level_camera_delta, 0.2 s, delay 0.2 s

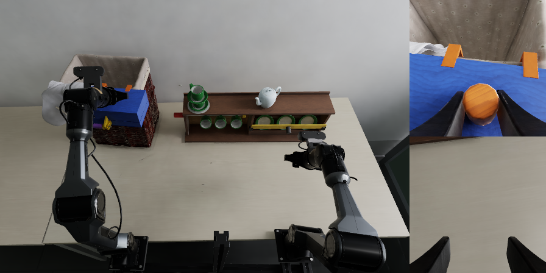R 335 806 416, 5 93 37, 99 0 -15, 51. L -343 599 571, -10 67 73, 99 5 9, 29. Camera 998, -2 83 55, 100 3 0

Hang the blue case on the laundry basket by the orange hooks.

R500500500500500500501 L506494497516501498471
